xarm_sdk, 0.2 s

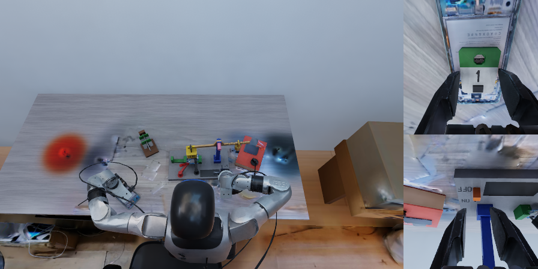R 256 -102 73, 50 2 -87, -4 100 0, 26. L 184 372 21, -1 2 -100, -77 64 2, 45. Camera -99 -28 1049, 50 3 -87, 2 -100 -2
right.set_servo_cartesian([256.3, -102.1, 72.8, -180.0, 29.9, -177.6])
right.set_gripper_position(274)
left.set_servo_cartesian([184.1, 371.6, 21.2, 179.1, 0.4, -129.9])
left.set_gripper_position(468)

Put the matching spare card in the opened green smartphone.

right.set_servo_cartesian([256.1, -101.9, 73.1, -180.0, 29.8, -177.7])
right.set_gripper_position(281)
left.set_servo_cartesian([186.8, 375.6, 22.5, 179.9, 1.0, -127.9])
left.set_gripper_position(4)
